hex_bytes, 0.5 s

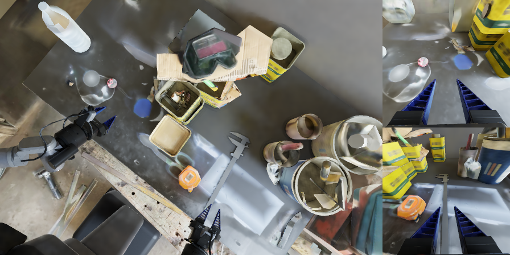R 96 1039 -231, 43 42 80, 88 1 -48, 36. L -329 1063 151, 54 58 61, 76 -2 -65, 55. Camera 1133, 1 100 8, 100 -1 0

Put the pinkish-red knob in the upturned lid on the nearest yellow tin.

85E82C7757EA7BE7F9A40966405AEF95A61970F4CD
